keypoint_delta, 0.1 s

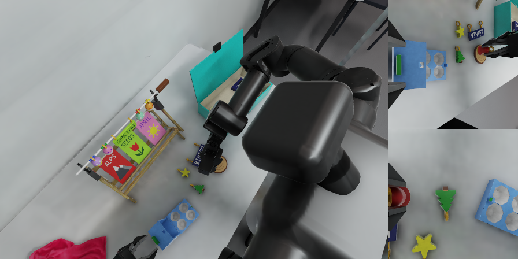R 58 908 254, -12 94 -32, -93 0 36, 26. L -155 824 -39, 54 66 53, 70 0 -71, 47. Camera 989, 0 90 44, 100 0 0

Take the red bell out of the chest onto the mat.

R495533489491500504510500496 L500500500503500497497500503
